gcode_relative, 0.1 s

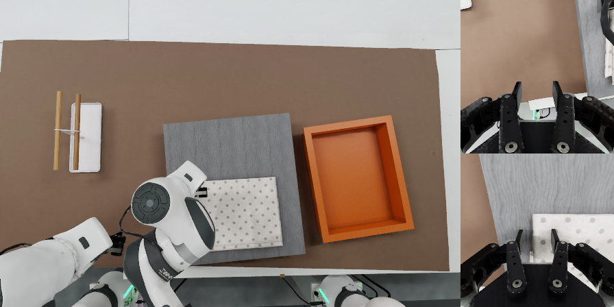R 379 121 107, -1 -2 -100, 7 -100 2, 45. L 279 292 239, 0 0 -100, -16 -99 0, 44. Camera 433 -1 884, 9 -1 -100, 1 -100 1

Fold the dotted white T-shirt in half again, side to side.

T1 G91 G1 X0.2 Y0.3 Z-0.4 A0.1 B-0.1 C-0.1 S44.3
T2 G91 G1 X0.0 Y0.0 Z0.0 A0.0 B0.0 C0.0 S43.6
